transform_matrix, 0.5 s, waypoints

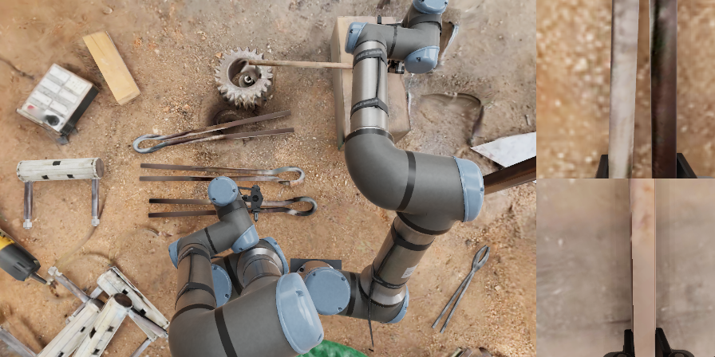R 683 -370 159, -1 0 -100, 100 -3 -1, 18. L 241 119 10, 0 0 -100, -100 -5 0, 49. Camera 77 -3 1245, 21 1 -98, 3 -100 0
right matrix: 0.025 1.000 -0.007 0.683 1.000 -0.025 0.000 -0.370 0.000 -0.007 -1.000 0.159; gripper: 0.018
left matrix: 0.049 -0.999 -0.001 0.241 -0.999 -0.049 -0.003 0.119 0.003 0.002 -1.000 0.010; gripper: 0.049

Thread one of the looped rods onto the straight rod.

right matrix: 0.023 1.000 -0.009 0.683 1.000 -0.023 0.001 -0.370 0.001 -0.009 -1.000 0.159; gripper: 0.000
left matrix: 0.040 -0.999 -0.006 0.239 -0.999 -0.040 -0.002 0.119 0.001 0.006 -1.000 0.024; gripper: 0.009
